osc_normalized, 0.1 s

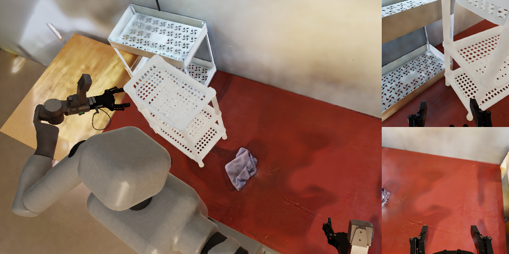R 254 -440 258, 74 31 -60, 38 -93 -2, 70. L 267 431 223, 77 -47 -43, -52 -85 -1, 70. Camera 0 -347 1240, 25 41 -88, 57 -80 -20

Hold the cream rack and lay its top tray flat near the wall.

[0.000, 0.000, 0.000, 0.000, 0.000, 0.000, -1.00, -0.021, -0.048, -0.077, -0.030, -0.050, -0.054, -1.00]
